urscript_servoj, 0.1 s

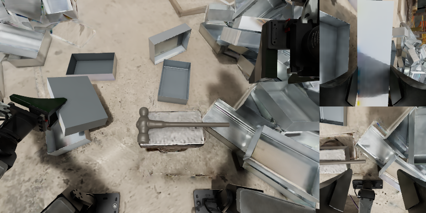R joints -11 85 109 -87 -4 -9, 273 -266 302, 45 -1 -89, -2 -100 0, 87. L joints 46 71 30 4 53 -36, 294 309 135, 91 -21 -36, 23 -46 86, 50. Camera 78 1 559, 44 -3 -90, -2 -100 2
servoj([-0.1913, 1.4905, 1.9075, -1.5222, -0.0784, -0.1540]) # right
rq_move(0) # right
servoj([0.8049, 1.2352, 0.5220, 0.0775, 0.9255, -0.6342]) # left
rq_move(109) # left

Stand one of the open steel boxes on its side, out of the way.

servoj([0.7333, 1.1641, 0.6858, -0.2081, 0.7130, -0.7179]) # left
rq_move(222) # left
